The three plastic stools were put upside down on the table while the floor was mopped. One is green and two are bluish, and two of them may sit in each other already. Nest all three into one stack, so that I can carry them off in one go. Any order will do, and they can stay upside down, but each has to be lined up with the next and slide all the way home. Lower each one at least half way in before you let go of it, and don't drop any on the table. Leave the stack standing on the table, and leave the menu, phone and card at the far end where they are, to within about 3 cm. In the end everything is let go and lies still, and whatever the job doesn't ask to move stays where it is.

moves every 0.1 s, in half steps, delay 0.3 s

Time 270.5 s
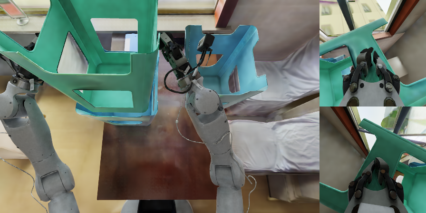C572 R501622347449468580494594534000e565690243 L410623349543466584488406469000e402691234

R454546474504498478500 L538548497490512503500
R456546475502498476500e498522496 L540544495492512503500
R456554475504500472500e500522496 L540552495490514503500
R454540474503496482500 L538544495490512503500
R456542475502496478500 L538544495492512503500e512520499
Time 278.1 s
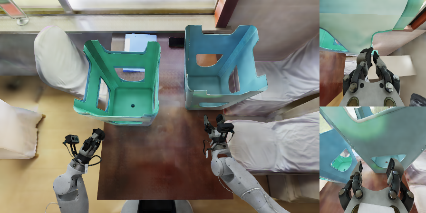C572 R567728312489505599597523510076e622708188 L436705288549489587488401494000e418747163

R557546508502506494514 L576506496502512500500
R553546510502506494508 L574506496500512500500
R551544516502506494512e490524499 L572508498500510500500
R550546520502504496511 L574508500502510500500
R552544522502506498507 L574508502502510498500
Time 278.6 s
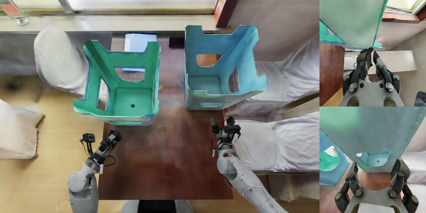C572 R582739314495503600598518505100e622709187 L454708287557489581488401494000e423748163

R547540530502506496508 L572510502500508498500
R537530535502502498507 L564508503500508500500
R529522532502502498505 L554506502502508500500
R524518526 L544504503e523504510
R511514517 L530504502e521502506
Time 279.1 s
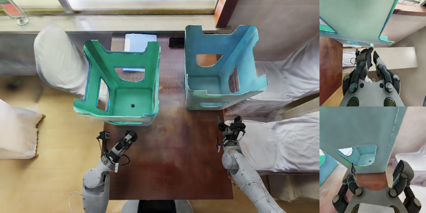C572 R595749320499501600599514501115e619715189 L472711287563488576488401495000e426748165

R509510515 L524500502500504498500
R507508517 L520500502
R507508515 L520500502
R505506514 L518500501
R503506512 L516500501502502500500
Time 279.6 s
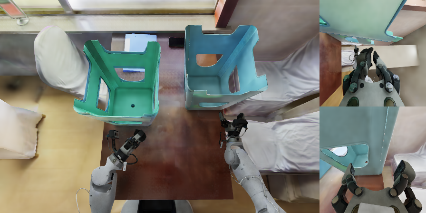C572 R600753325500501600599513500117e616718192 L481712288566488574488401495000e430749167

R503504512502500500500 L516500501
R503506512 L516500503
R501506510 L514498501500502500500
R498502506 L508498501
R496498502 L504498502
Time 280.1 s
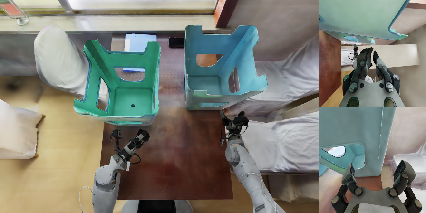C572 R602755328501500600599513499117e614719194 L485713288567488573488401494000e431749168

R496498502
R496498502
hold
hold
hold
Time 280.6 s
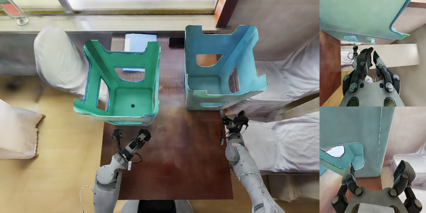C572 R603755329501500600599513499117e613720196 L486713288567487573488401494000e431749169

hold
R502498520
R503496538
R502494530
R502494526
R502498528
R502496530
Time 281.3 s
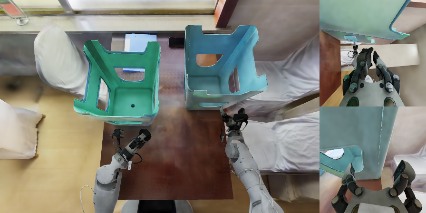C572 R603755333500500600599512500117e611721199 L486712288567487573488401494000e431749169

R502496524
R501496518500502500500
R501498512
R501500512500500500491
R503500512498500498491
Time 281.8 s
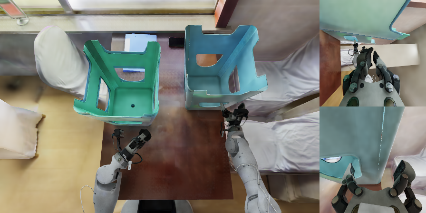C572 R603754339500500600599513500117e608722204 L486712288567488573488401494000e431749169

R501500514498502500494
R501498514
R501500510
R500500504500500500460
R500500500500500500460
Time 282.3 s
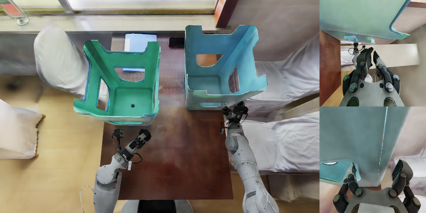C572 R604754343501500600599512499109e606722206 L486712288567488573488401494000e431749169

R500500500500500500464
R500500500500500500483
R500500500500500500493
R500500500500500500494
R500500500500500500494
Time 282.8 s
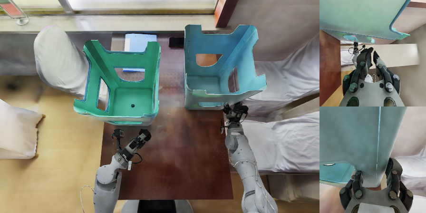C572 R604754343501500600599512498067e605722207 L486712288567488573488401494000e431749169

R500500500500500500494
R500500500500500500504
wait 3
R498500494500500500490
R497500488
R494500476
R495500466
R492500450
R491500439
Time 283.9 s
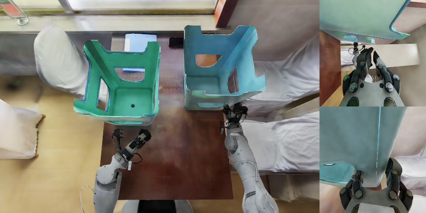C572 R603754342501500600599512499067e607722205 L486712288567488573488401494000e431749169

R489500431
R488500427
R491500439
R491500439
R489500433
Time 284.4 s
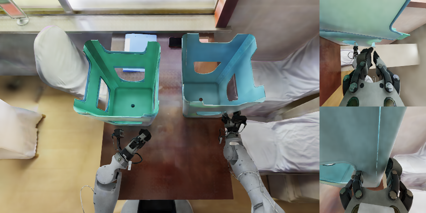C572 R600754328502500600599512498067e614719195 L486712288567488573488401494000e431749169

R489500441
R489500439e519482458
R489500431e519478456
R489502439
R487502439
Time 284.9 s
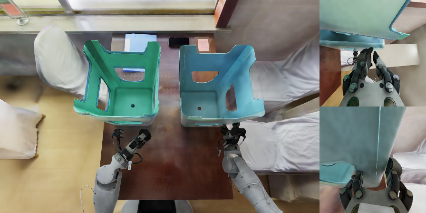C572 R597754313501500600599512499066e620714185 L486712288567488573488401494000e431749169

R487500433
R487500441
R487500441
R487500433
R485500439
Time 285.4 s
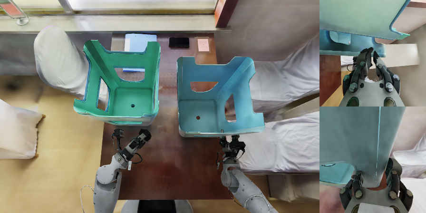C572 R593754297502500600599512498066e624707177 L486712288567488573488401494000e431749169

R485500439
R485500433
R485502441
R485502441
R487500435
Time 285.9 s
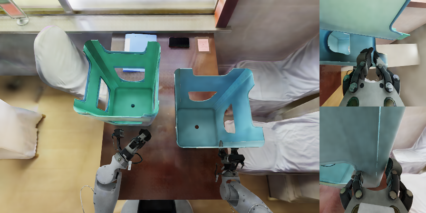C572 R590754281502500600599512498066e627700174 L486712288567488573488401494000e431749169

R485500439
R488500449
R491500457
R491500465
R492500475
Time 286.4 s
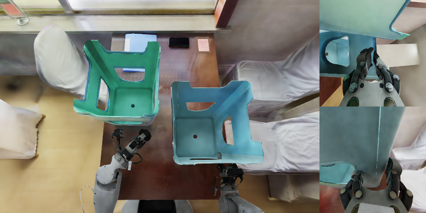C572 R587754266502500600599512498066e628694173 L486712288567488573488401494000e431749169

R494500478
R494500480
R495500482
R497500484
R497500486
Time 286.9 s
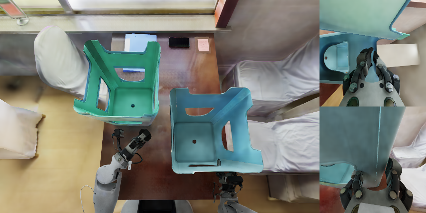C572 R585754258502500600599512498066e628692172 L487712288567488573488401494000e431749169

R497498486
R497498484
R497500490
hold
hold
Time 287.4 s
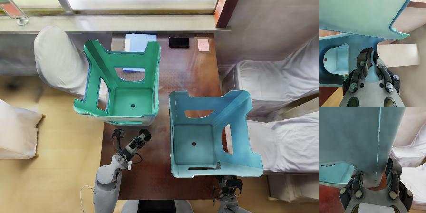C572 R585754255502500600599512498066e628691172 L487712288567488573488401494000e431749169

hold
hold
R498500500500498500537
R498498500500498500537
R502500500500500498527
R502502500500500498508
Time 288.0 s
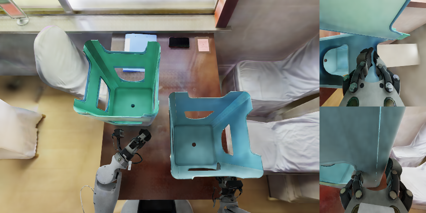C572 R584754254501500600599512499071e629691172 L487712288567488573488401494000e431749169

hold
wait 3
R502500472
R502500444
R515498433497498508489
R527494436495494514489
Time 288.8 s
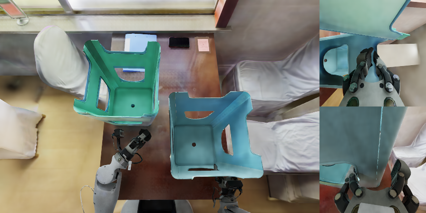C572 R584753253501500600599512499102e629690172 L487712288567488573488401494000e431749169

R530494446497494512493
R546488468495492518479
R564476493498488526480
R552478502499490516488
R552478504497492516479
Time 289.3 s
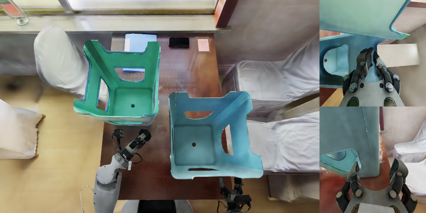C572 R589752238497502600597523502088e629682174 L487712288567488573488401494000e431749169

R559472505498488528481
R546480504499492516489
R538476519497492516485
R537466531496486530486e492462479
R540454547498484530481e492462471
